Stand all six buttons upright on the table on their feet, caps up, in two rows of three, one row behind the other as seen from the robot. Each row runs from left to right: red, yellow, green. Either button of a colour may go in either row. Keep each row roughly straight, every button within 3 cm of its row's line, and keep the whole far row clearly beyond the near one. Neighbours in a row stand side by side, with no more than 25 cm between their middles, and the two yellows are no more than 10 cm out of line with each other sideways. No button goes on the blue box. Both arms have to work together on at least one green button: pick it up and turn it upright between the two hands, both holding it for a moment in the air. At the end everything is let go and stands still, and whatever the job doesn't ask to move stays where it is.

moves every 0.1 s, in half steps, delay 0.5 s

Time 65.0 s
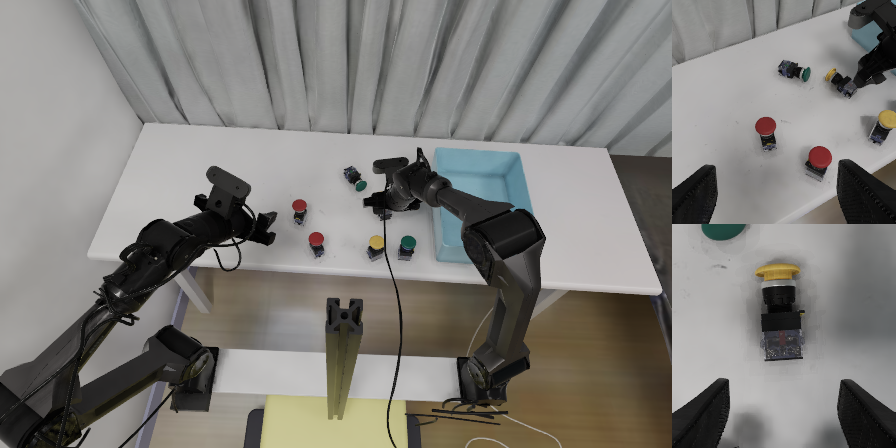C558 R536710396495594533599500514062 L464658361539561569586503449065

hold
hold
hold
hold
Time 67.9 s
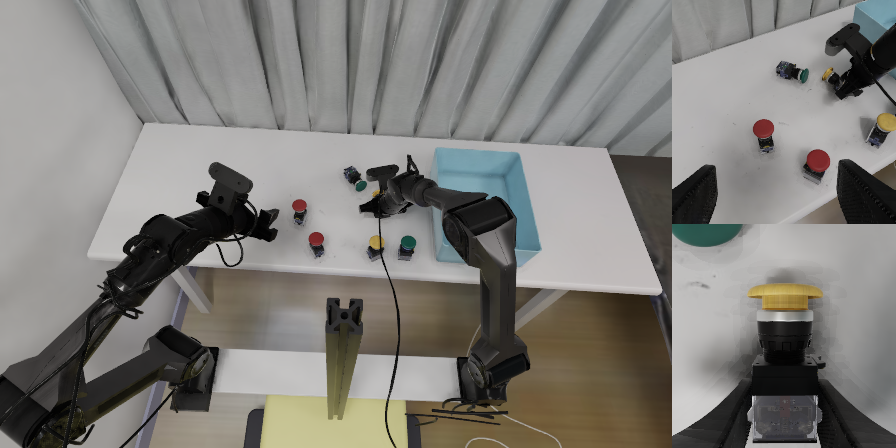C558 R534724405491593536597500523034 L468661365542565563585495448065

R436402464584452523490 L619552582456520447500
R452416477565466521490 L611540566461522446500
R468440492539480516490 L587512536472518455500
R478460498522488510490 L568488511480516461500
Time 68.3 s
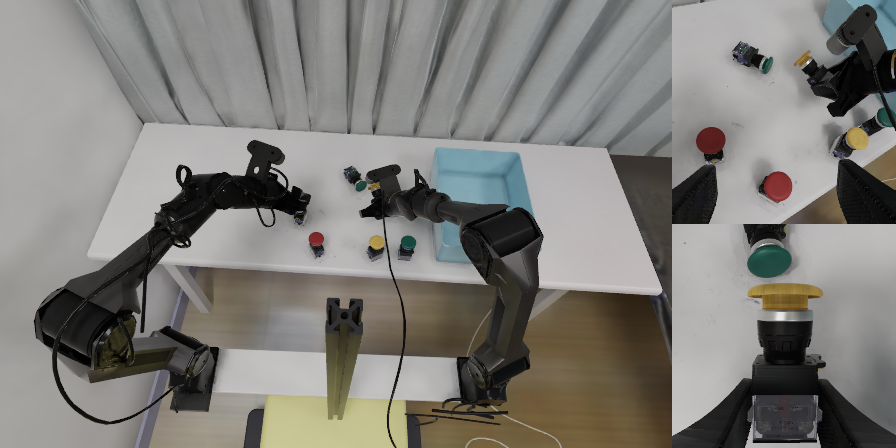C558 R528713399474577558591498542034 L484672382555571544580470448065

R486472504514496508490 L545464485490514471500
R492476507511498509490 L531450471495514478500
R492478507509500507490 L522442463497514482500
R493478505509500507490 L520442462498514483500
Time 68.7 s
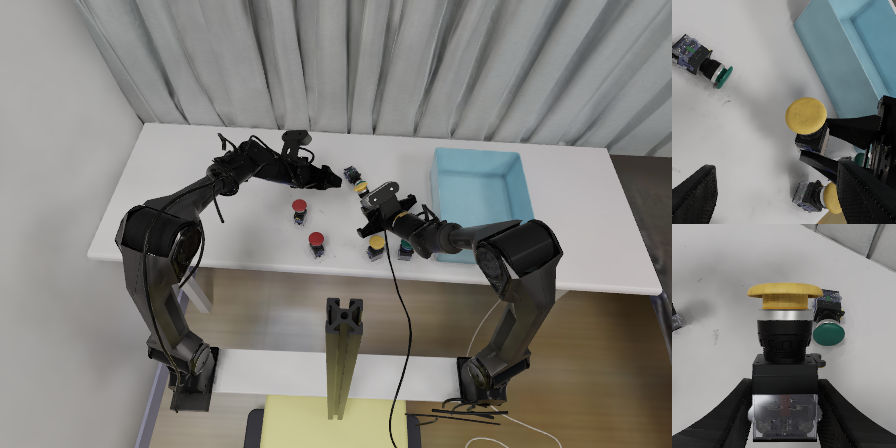C558 R521703394453551572580489559034 L500687400571565527569443455065

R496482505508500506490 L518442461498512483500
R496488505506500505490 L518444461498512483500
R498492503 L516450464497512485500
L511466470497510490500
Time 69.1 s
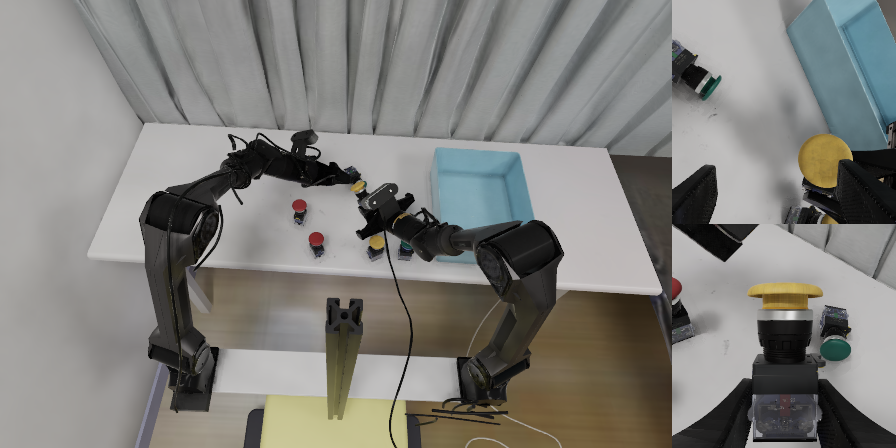C558 R519702393451549572578488561034 L503690403575562524566438457065

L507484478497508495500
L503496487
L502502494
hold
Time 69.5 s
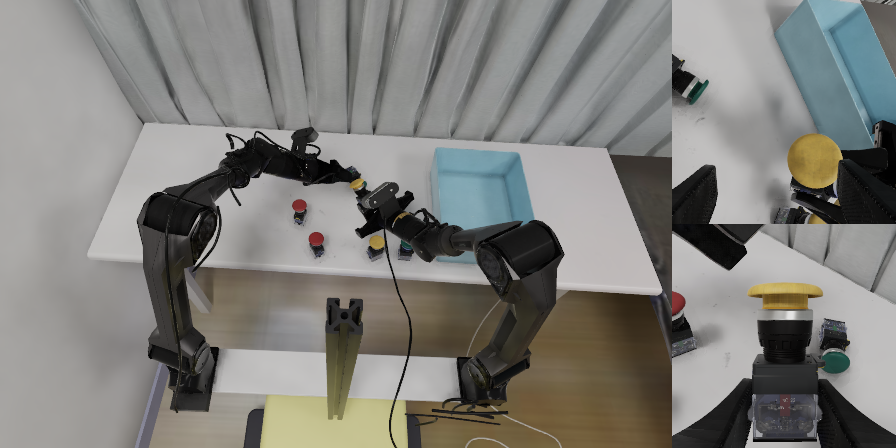C558 R519699394449545574578488561034 L504685401578558523561435455065

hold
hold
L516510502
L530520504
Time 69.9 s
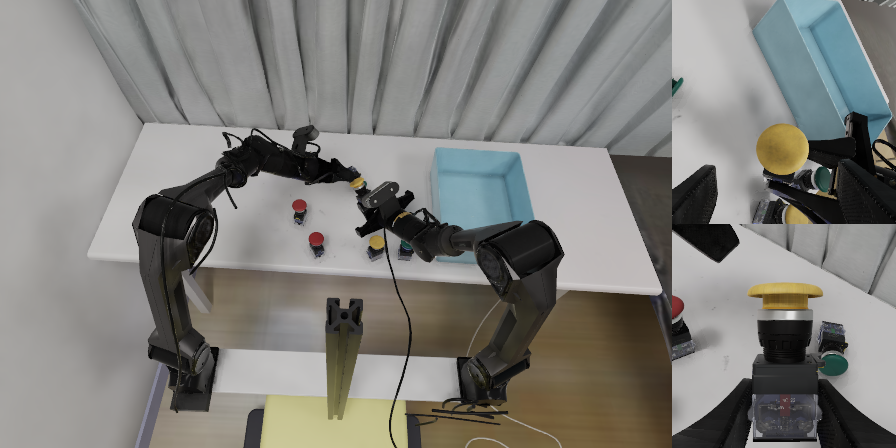C558 R519699394450544574579488561034 L505683398580557519558433454065

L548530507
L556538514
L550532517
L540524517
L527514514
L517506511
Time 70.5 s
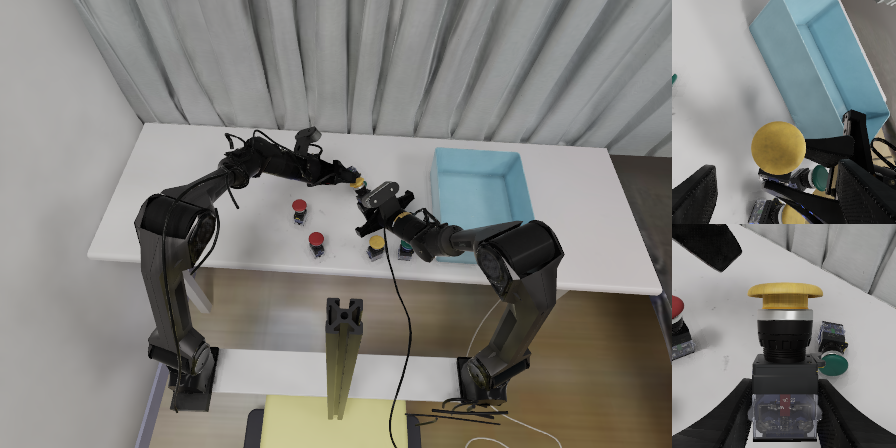C558 R519699394450544574579488561034 L508685398581556518557432454065

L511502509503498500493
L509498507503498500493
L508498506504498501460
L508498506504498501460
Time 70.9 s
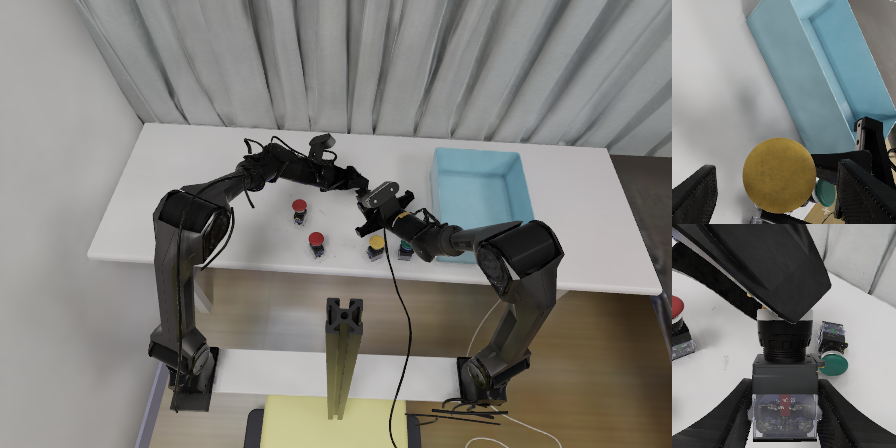C558 R519699394450544574579488561034 L515690399581557517558432455065

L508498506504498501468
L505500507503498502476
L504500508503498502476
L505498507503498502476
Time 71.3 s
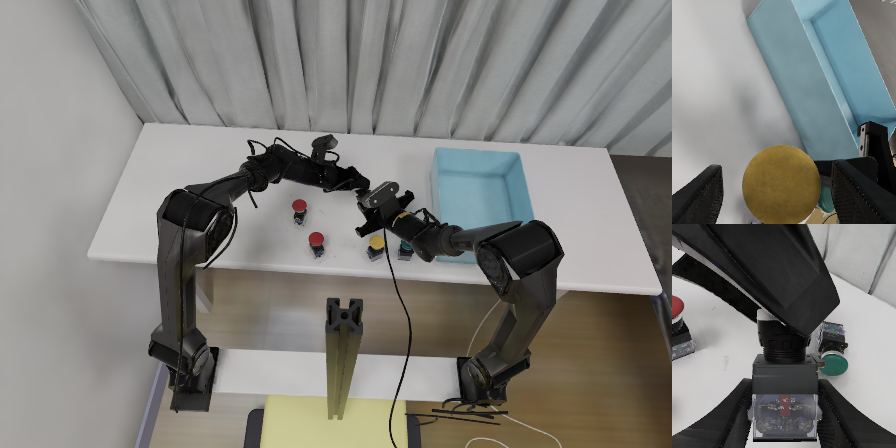C558 R519699394450544574579488561034 L515691399581556518558432455044

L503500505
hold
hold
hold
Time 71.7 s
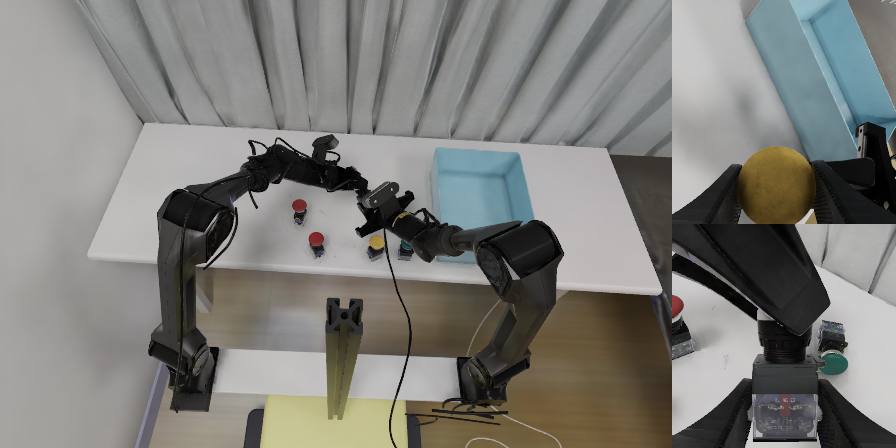C558 R519699394450545574579488560034 L516691399581556518557432455036

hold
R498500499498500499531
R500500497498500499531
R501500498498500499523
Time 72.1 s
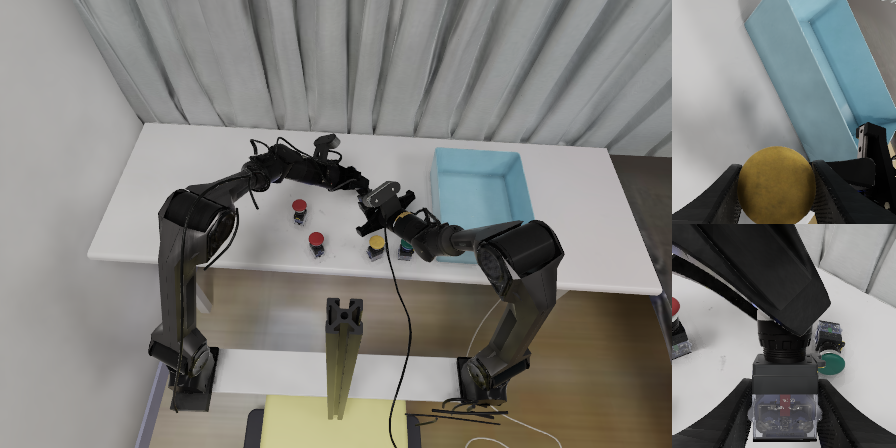C558 R519699395450544575579489560034 L517690400580557518558433454036

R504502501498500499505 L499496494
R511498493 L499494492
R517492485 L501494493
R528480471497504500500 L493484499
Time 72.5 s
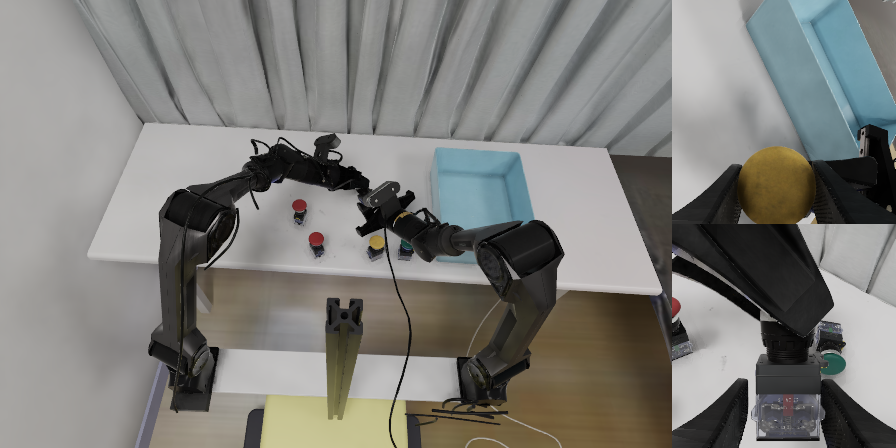C558 R518699394450544574579489560059 L516691401579557521560434455036

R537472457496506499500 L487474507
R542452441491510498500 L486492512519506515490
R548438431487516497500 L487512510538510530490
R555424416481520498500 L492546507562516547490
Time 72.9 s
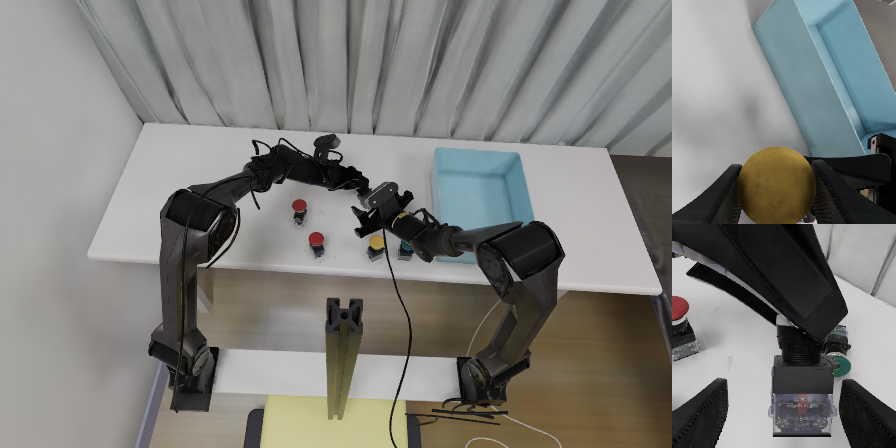C558 R519697392449544574578487561064 L517691401579557520559434455036

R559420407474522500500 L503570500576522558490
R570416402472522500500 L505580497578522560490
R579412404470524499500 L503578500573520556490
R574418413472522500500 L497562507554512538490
